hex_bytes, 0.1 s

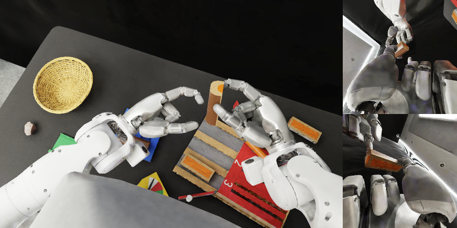R 94 509 225, -95 -17 26, -19 -32 -93, 35, tips -46 -75 195, -44 -121 195, -21 -78 98, -2 -81 93, 17 -87 81. L 53 572 219, 97 -8 -24, 25 26 93, 54, tips -51 68 198, -49 131 197, -19 78 100, 0 81 94, 19 84 83. Camera 842, 0 93 36, 100 0 0

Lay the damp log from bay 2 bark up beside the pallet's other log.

800800800800800800CFE8008008008008008008008008008008008008008008007D68038307E47FA7EB687800800800800800800800800800800800800800800800
